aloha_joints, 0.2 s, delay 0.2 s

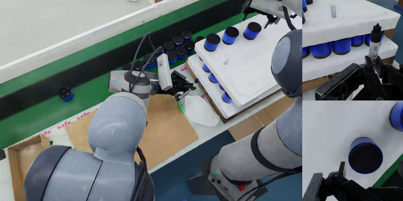R joints -21 7 -20 -113 3 120 12, 443 -682 262, 1 0 -100, 82 57 1, 88. L joints -64 32 20 -109 -101 113 -45, 345 -322 178, -35 -87 -35, -93 37 0, 13. Camera 74 23 970, 35 -19 -92, -48 -88 0
[-1.113, 0.565, 0.355, -1.911, -1.762, 1.978, -0.782, 0.15, -0.365, 0.117, -0.356, -1.972, 0.055, 2.100, 0.216, 1.00]

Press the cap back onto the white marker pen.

[-1.113, 0.565, 0.355, -1.911, -1.762, 1.978, -0.782, 0.00, -0.330, -0.071, -0.329, -2.040, -0.028, 1.982, 0.137, 1.00]
